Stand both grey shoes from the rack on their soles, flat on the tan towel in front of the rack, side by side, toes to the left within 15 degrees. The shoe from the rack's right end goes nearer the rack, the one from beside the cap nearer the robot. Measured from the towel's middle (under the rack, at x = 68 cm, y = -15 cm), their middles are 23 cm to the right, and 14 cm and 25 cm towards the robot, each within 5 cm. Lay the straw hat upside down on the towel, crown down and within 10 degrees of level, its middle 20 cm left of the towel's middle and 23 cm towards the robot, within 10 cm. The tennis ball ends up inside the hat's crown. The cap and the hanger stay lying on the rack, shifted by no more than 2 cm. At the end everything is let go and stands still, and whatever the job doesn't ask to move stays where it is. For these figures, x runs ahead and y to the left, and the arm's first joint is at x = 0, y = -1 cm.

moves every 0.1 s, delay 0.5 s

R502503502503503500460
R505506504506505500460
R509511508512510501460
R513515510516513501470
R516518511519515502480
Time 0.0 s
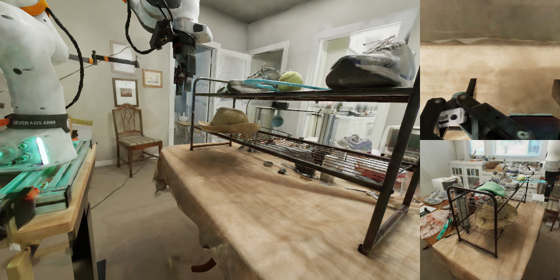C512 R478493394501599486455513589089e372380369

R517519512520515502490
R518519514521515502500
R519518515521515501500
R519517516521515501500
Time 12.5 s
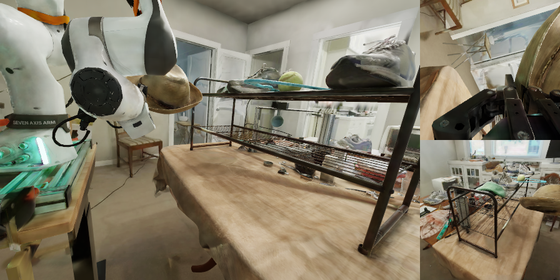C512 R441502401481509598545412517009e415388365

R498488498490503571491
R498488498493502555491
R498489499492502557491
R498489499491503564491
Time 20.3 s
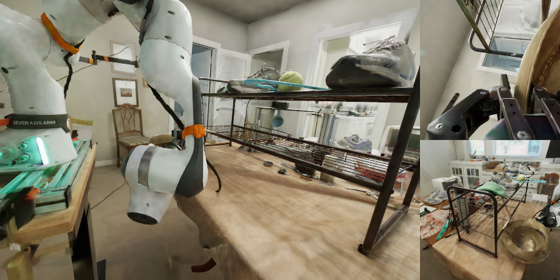C512 R478525412512461591506592539030e457439364

R499499500499500500522
R499499501499500500512
hold
hold
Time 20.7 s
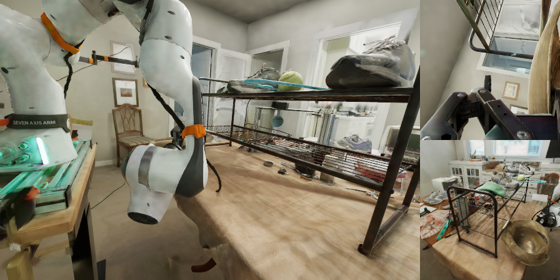C512 R478525412512460591506592539067e457439364

hold
hold
hold
hold
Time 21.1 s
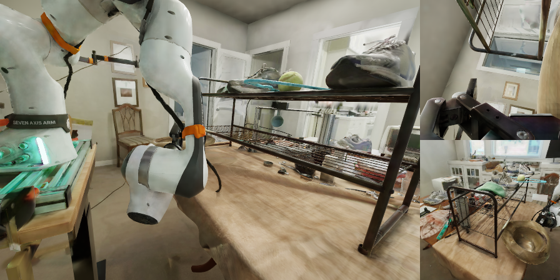C512 R478525412512460591506592539089e457439364

hold
hold
hold
hold
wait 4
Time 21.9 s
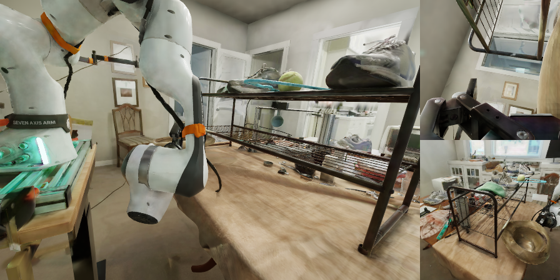C512 R478525412512461591506592538089e457438364

R500505499496499501500
R499510498493499501500
R499514496489500502500
R499516495486500502500
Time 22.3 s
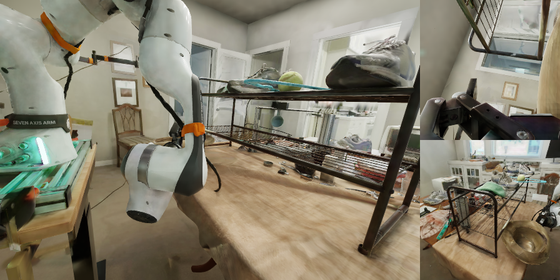C512 R477525412513461591506592538089e456437364

R499516494484500502500
R500516495483500502500
R499514490483500502500
R498513485483500502500
R496507473486500502500
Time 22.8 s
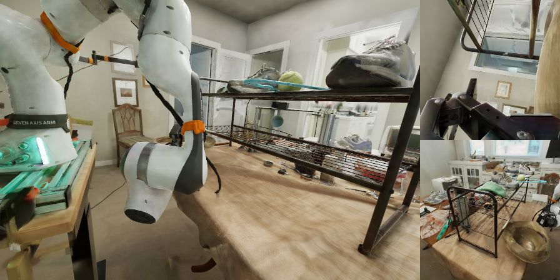C512 R477528411513468594505595532089e456436364

R495502462489500502500
R492498456491499501500
R490485449489497499500
R490473446487495497500
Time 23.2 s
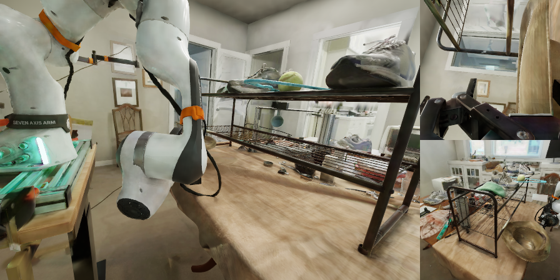C512 R477534408513487598503599513089e454430366

R493453453484492494500
R495436462482490492500
R497426472481488490500
R497421480480487489500
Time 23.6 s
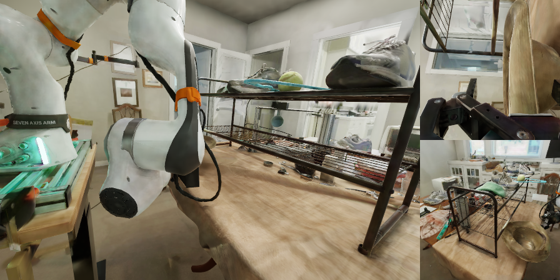C512 R476535397514498599502600501089e451424365

R501422483479487489500
R503425484479487488500
R510431484479487488500
R515435483478488488500
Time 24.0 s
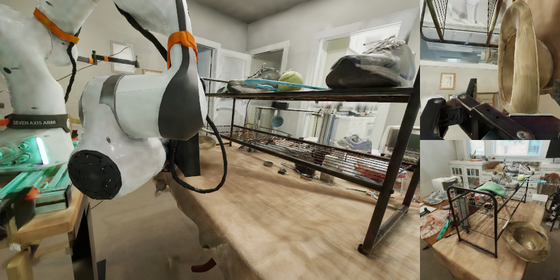C512 R476522382507514599509598486089e441410364

R524442483478488488500
R531446482477488488500
R539453482477488489500
R545458483476488489500
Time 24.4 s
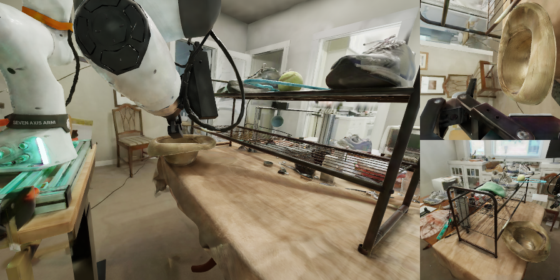C512 R478501376498534594524592468089e420392365

R550464484476488490500
R554467485475487490500
R552472487476488491500
R550476488478489492500
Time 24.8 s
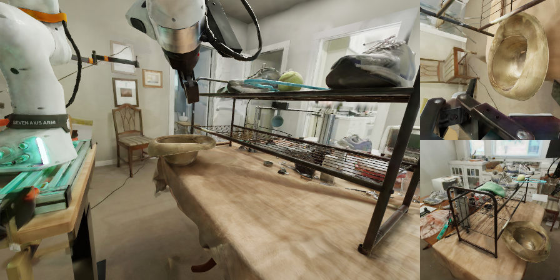C512 R486484372496553585539579453089e404384364

R542483489481490494500
R542487490481490495500
R544490491480491495500
R542492493481491496500
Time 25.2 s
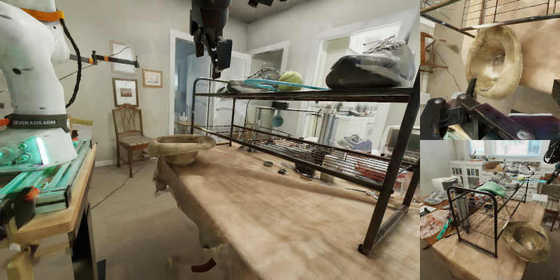C512 R501472369497570572554561442089e400383365

R544492496480491496500
R547493497480491496500
R544495497481492496500
R546496499480492496500
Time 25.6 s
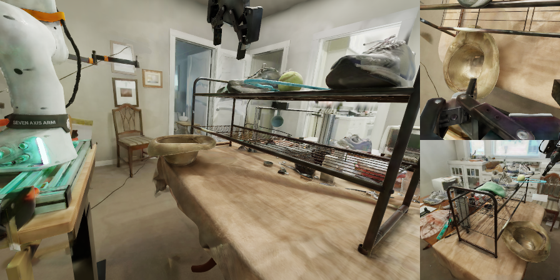C512 R513465367501580560563546437089e403383367

R548497501480492495500
R545498502481492496500
R543500503482492497500
R539502503483493498500
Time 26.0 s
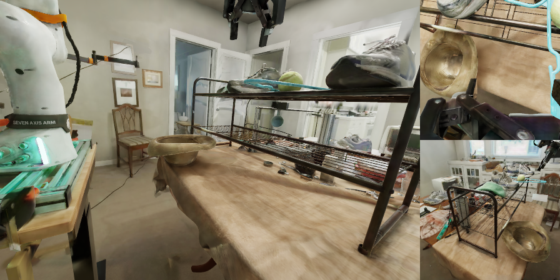C512 R525460367505588547570531435089e407385370

R535504502484494498500
R530506502486495499500
R525507502488495500500
R518508501490496501500
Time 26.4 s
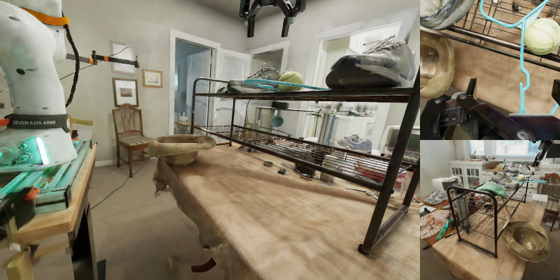C512 R535456368510593535574517435089e412386373

R515508501491496502500
R514508502492496502500
R514508503492496502500
R514509503492496501500
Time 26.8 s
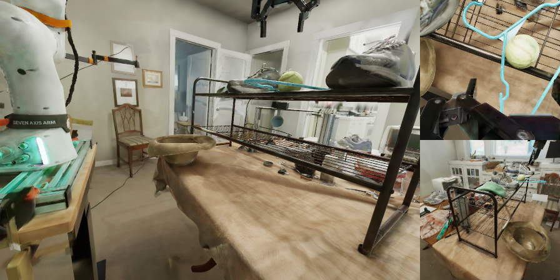C512 R545454370515596525577505437089e417389376

R514510503491496501500
R513510504492496502500
R510510504493497503500
R508510503494497503500
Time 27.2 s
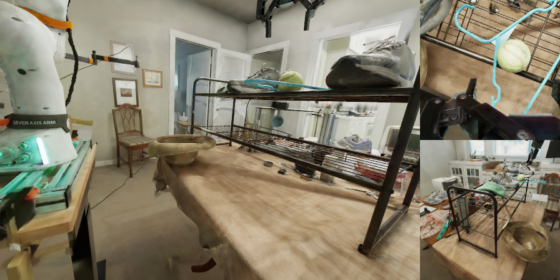C512 R548453370516596522578501437089e419390377

R506511501494497503500
R505511501495497503500
R504511501495497503500
R504511502495497504500
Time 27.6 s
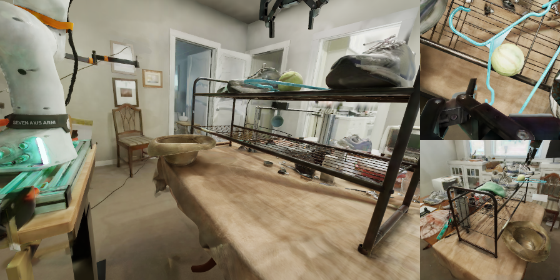C512 R550453370518597519579497438089e420391378

R504511502495497504500
R504511502495497504500
R503512502495497504500
R503512501495497504500
R502511502496498504500
R501508501497498503500
R500506501497498503500
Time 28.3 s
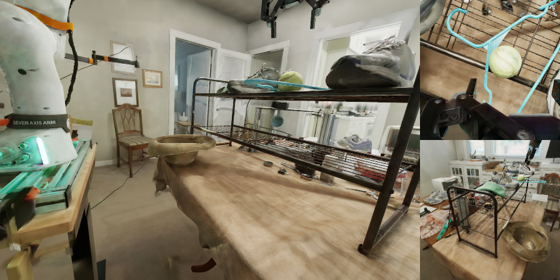C512 R551453370518597518579496438089e421391379

R499506501497498503500
R499506501497498503500
R499506501497498503500
R499506501498498503500
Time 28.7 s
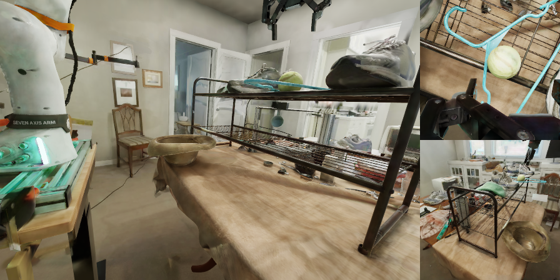C512 R552454371518597516579496439089e422392379

R499506502498498503500
R499506502498498503500
R499505502498498503500
R498504501498498503500
R498504501498499503500
R498504501499499503500
R498504502499499503500
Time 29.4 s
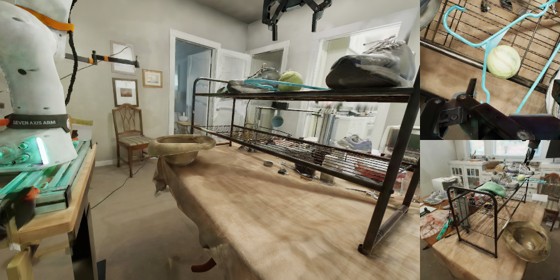C512 R552455371517597516579496439089e422392379

R500514503499499503500
R502523503499499503500
R505537505499499503500
R507548506
R508546506
R508548507
R508548508
R506538508
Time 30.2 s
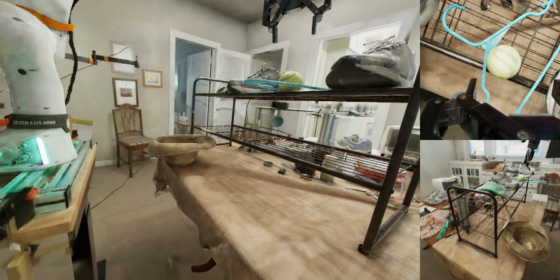C512 R553458371516598514579496439089e423393380

R505533507502498499500
R504528506502497499500
R503524505502497499500
R502521505502497500500
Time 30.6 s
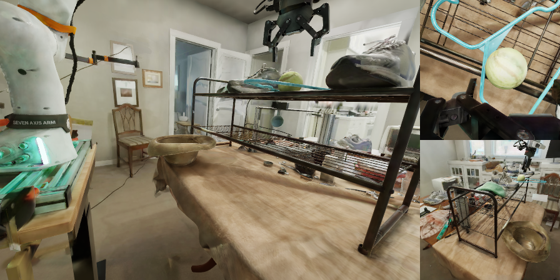C512 R555471372515598512579496439089e427395382

R501516504502497500460
R501511503503497499460
R501508502503497499460
R500507502503497499460
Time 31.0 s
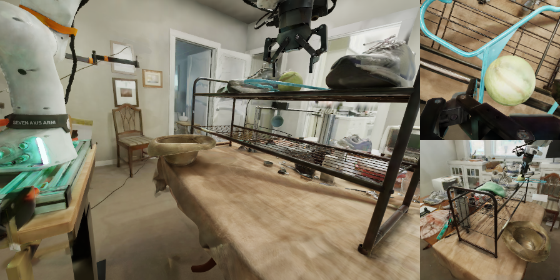C512 R556478373515598512578495438089e428397383

R500507502502497500460
R499507502502496500460
R499507502502496500460
R499507502502496500460
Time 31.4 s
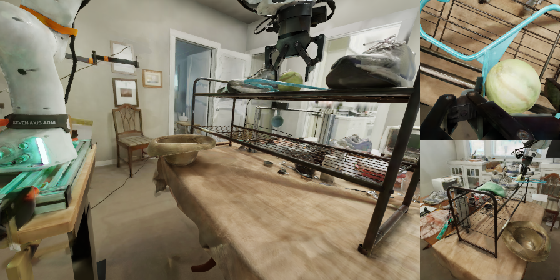C512 R557481374515598512578496438065e429398384

R499507502502497500490
R499507502502497500490
R499507502502497500490
R499507502
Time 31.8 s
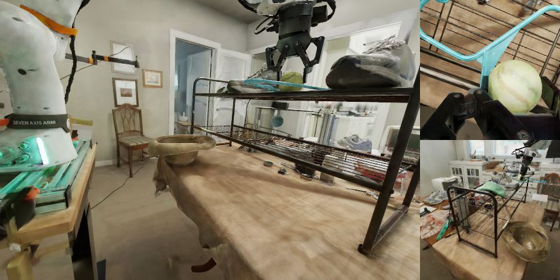C512 R557481374515598512578495438063e429398384

R497496502
R495485502
R483470505501495500490
R470456508500491501490
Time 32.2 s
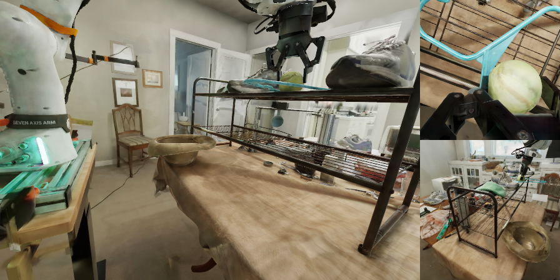C512 R557481374515598513579495439063e429398384

R459458511500488501490
R454468514500487502490
R454482513500488502490
R458492511499489502490
